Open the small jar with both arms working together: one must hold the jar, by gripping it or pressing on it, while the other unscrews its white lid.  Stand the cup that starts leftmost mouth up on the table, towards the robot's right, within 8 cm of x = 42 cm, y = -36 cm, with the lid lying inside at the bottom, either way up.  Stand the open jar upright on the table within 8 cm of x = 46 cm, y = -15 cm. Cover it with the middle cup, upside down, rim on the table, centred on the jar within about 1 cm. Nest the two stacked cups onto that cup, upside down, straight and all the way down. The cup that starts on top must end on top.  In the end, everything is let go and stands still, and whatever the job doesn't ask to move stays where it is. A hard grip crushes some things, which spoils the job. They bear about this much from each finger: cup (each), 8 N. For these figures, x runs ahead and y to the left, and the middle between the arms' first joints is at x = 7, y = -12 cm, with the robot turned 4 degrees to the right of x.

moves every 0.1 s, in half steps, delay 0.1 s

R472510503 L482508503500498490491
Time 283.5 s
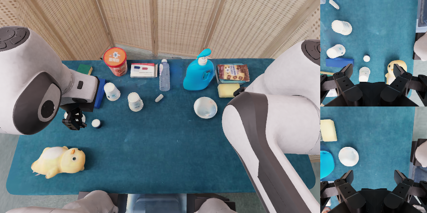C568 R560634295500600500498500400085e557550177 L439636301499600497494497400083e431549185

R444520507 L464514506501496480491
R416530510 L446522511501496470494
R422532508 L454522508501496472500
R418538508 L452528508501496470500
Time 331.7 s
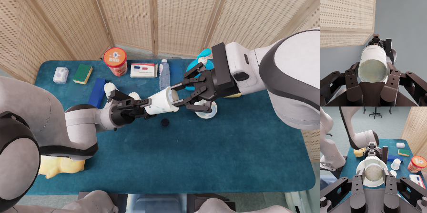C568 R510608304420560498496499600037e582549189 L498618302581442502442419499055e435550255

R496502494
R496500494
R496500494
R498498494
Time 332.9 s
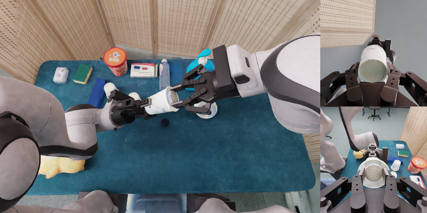C568 R510608303418558499498499600037e583549188 L498618302581442502442419499055e435550255

R500502502498500498540
R500502502500500498540
R500502502500500498539
R500502502500500498530
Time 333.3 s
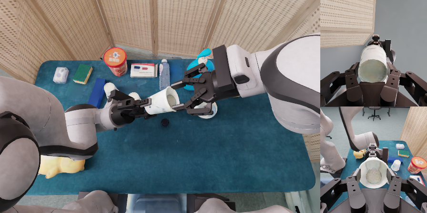C568 R510608303418558499498499600064e583549188 L498618302581442501442418499055e435550255

R500502502500500498521
R500502502500500498512
hold
hold
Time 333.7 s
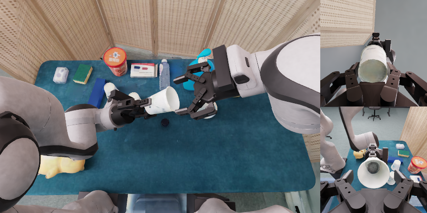C568 R510608303418558499498499600085e583549188 L498618302581442501442418499055e435550255

hold
hold
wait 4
R490476500
R476454501
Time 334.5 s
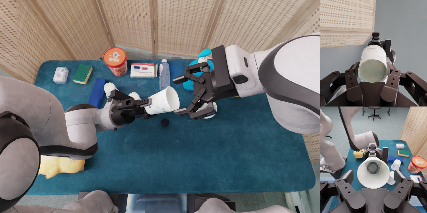C568 R509608304419558499498499600085e582549188 L498618302581442501442418499055e435550255

R456466498
R442486495
R442518495
R450536496
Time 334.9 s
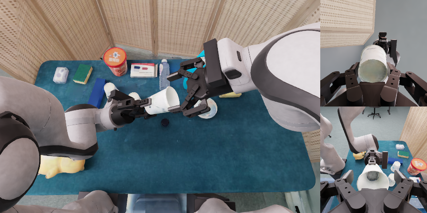C568 R502604303420560499497499600085e582549189 L498618302581442501442418499055e435550255

R466538498
R486538499
R502532500500500506500
R508526500502500506500
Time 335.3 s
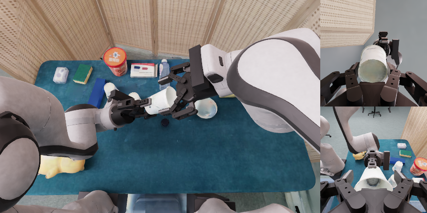C568 R499611303421561498498501600085e581548192 L498618302582442501442418499055e435550255

R512522497504500508500
R512518497504500508500
R514518497504498508500
R514516497504498508500e518506501
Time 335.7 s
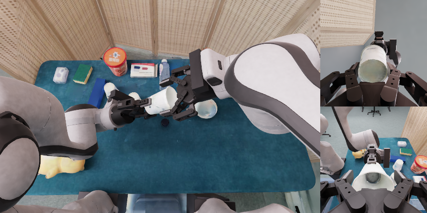C568 R500613303421561498499501600085e581548192 L498618302582442501442418499055e435550255

R516518499504498508500e520506501
R512516497504498508500
R508512496504498506500
R504508494504498506500
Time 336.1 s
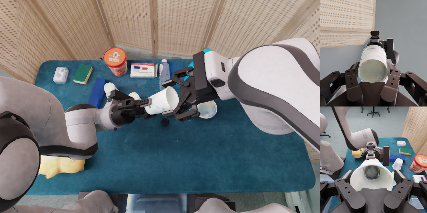C568 R502615304420560499499502600085e582548193 L498618302582442501442418499055e435550255

R502504494504496504500
R502504492504496506500
R502502494504496506500
R502502494504498504500
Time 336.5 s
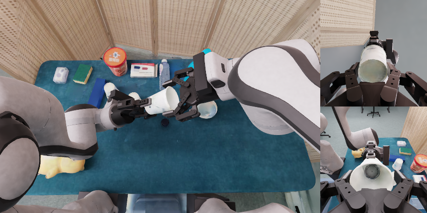C568 R502616304420560498499501600085e582548193 L498618302582442502442418499055e435550255

R502500494
R500496494
R498494496
R498494498
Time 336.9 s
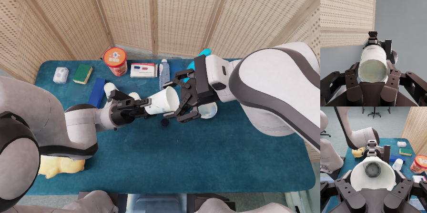C568 R502616303419559499498499600085e583548193 L498618302582442502442418499055e435550255

R498496500
hold
hold
hold
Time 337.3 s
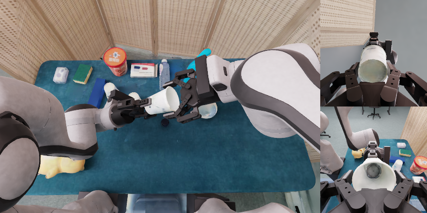C568 R502615303419559499498499600085e583548192 L498618302582442502442418499055e435550255

hold
R500502500500500500485
R500502500500500500485
R500502500500500500488
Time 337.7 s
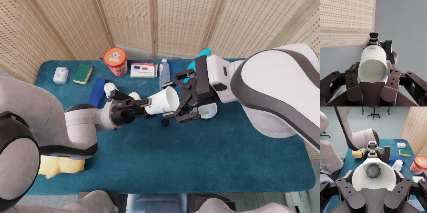C568 R502616303419559499498499600071e583548192 L498618302582442501442418499055e435550255

hold
hold
hold
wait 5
L500500500500500500517
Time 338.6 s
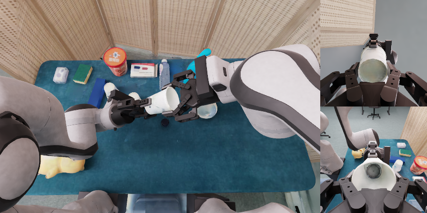C568 R502616303419559499498499600070e584548192 L498618302582442501442418499055e435550255

L500500500500500500517
L500500500500500500513
L500500500500500500505
hold
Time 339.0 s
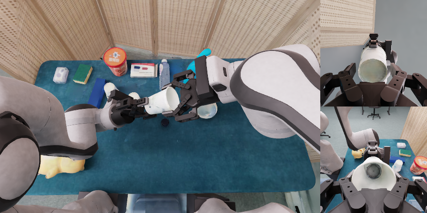C568 R502616303419559499498499600070e583548192 L498618302582442501442418499072e435550255

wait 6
R508494502 L484512501
R516488501 L468522500
R534512498496506490500 L448536501
R550536492491514482500 L434542503
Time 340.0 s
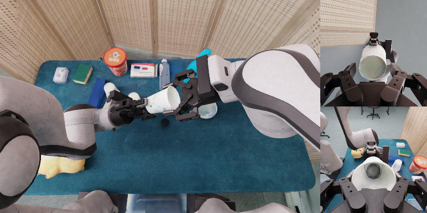C568 R503615304419559501500499600070e583548191 L496621302582443501443418500072e434551256

R553548485489516479500 L438540503
R555564477487520473500 L449538515508500508500
R557572475486522469500 L459536524515504517500
R551566477489522471500 L469526528517506521500
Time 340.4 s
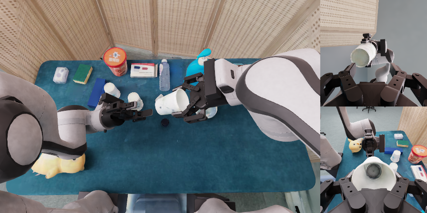C568 R512623304425566503508504600070e581549189 L487627303584446500446416500072e432553261

R553568477490524468500 L472528533521508527500
R557570479490526468500 L472530533522510531500
R553564479491524470500 L475528529519510529500
R555568479490526468500 L474528531520510531500
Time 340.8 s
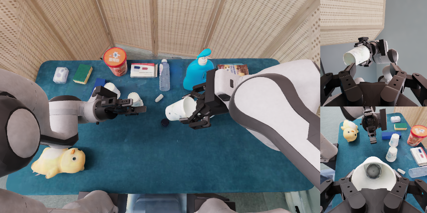C568 R520633302435576507519507598070e577549185 L483631307591459492458409494072e430554261

R559570481488528467500 L472530531522510533500
R553564483491524470500 L475526529520508531500
R555566483490526468500 L474524531520508531500
R559570483490526468500 L472524531520508533500
